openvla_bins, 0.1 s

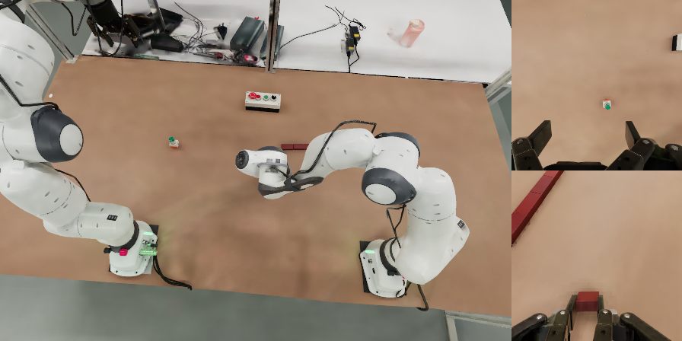R 129 30 1234, 52 20 83, 31 86 -40, 28. L -456 -434 929, 6 40 92, 99 7 -10, 88. Camera 1178, 2 -39 -92

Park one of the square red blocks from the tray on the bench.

128 128 128 128 128 128 0 128 128 128 128 128 128 255
